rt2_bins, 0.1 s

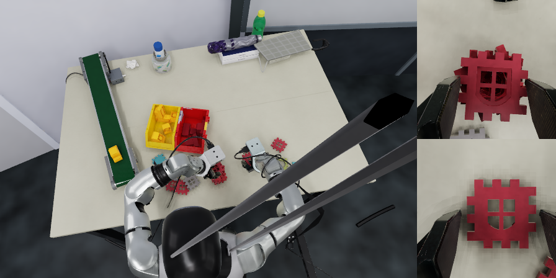R 349 -225 12, 52 20 -83, 34 -94 -1, 62. L 298 -80 91, 22 -52 -83, -92 -40 1, 51. Camera -29 -40 1004, 44 -3 -90, -9 -100 -1

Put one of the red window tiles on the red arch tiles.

0 128 128 128 127 128 127 58 128 128 128 128 128 128 167
